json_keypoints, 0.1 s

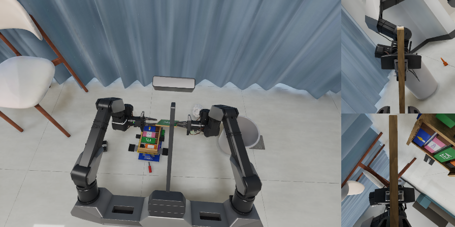R 349 -38 322, 7 99 -8, -79 0 -61, 6. L 353 91 323, 8 -99 -10, -78 0 -62, 19. Camera -122 -13 1284, 49 1 -87, 6 -100 2
{"right": {"points": [340.6, -157.0, 332.0, 359.4, -37.8, 330.0, 338.7, -37.6, 314.0]}, "left": {"points": [343.8, 210.1, 334.3, 337.7, 91.0, 310.4, 368.5, 91.0, 334.8]}}

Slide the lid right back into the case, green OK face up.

{"right": {"points": [337.8, -166.0, 316.3, 352.7, -46.5, 312.5, 338.5, -46.9, 298.1]}, "left": {"points": [339.7, 231.7, 326.2, 335.8, 115.3, 291.0, 369.4, 114.4, 313.2]}}
